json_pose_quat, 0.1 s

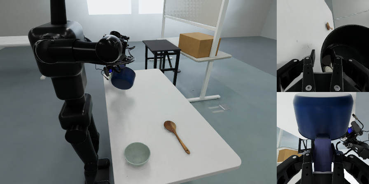R 311 74 289, 20 67 -72, -94 34 6, 36. L 341 156 112, 41 -86 -30, -12 -38 92, 39. Camera 223 -918 657, 17 84 -51, 98 -19 0
{"right": {"position": [0.311, 0.074, 0.289], "rotation": [0.293, -0.524, 0.764, 0.237], "gripper": 0.036}, "left": {"position": [0.341, 0.156, 0.112], "rotation": [0.553, 0.804, 0.071, 0.208], "gripper": 0.039}}

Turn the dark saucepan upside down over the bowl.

{"right": {"position": [0.312, 0.070, 0.289], "rotation": [0.293, -0.516, 0.769, 0.239], "gripper": 0.000}, "left": {"position": [0.339, 0.159, 0.114], "rotation": [0.552, 0.804, 0.070, 0.208]}}
